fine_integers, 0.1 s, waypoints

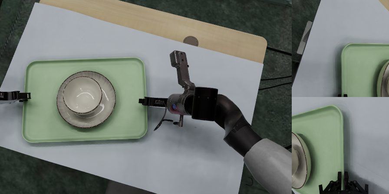R 410 153 31, 7 60 -80, 25 -79 -56, 6. L 316 521 35, 32 -41 -86, 28 -82 50, 6. Camera 151 82 1076, 25 7 -96, 27 -96 0
40965,15250,3105,-24899,-2916,-1957,608,31636,52050,3471,25929,4825,3351,577

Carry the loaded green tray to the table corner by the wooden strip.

41849,13178,5940,-24771,-2819,-2016,0,33037,49805,6084,25913,4724,3522,0
